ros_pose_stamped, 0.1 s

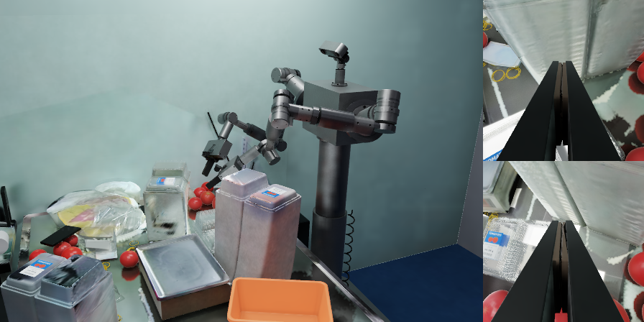R 490 -206 226, 57 40 -72, 28 -92 -29, 0. L 508 -77 218, 72 -30 -63, -43 -90 -7, 0. Camera 976 1617 969, -32 -88 -34, -94 34 0
right_pose: {position: {x: 0.4902, y: -0.2057, z: 0.2260}, orientation: {x: -0.923, y: -0.085, z: -0.326, w: 0.185}}
right_gripper: {position: 0.0000}
left_pose: {position: {x: 0.5080, y: -0.0771, z: 0.2184}, orientation: {x: 0.877, y: -0.214, z: 0.424, w: 0.066}}
left_gripper: {position: 0.0000}

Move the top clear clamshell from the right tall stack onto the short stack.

right_pose: {position: {x: 0.5021, y: -0.2407, z: 0.2779}, orientation: {x: -0.926, y: -0.039, z: -0.339, w: 0.163}}
left_pose: {position: {x: 0.5338, y: -0.1153, z: 0.2724}, orientation: {x: 0.863, y: -0.258, z: 0.425, w: 0.092}}
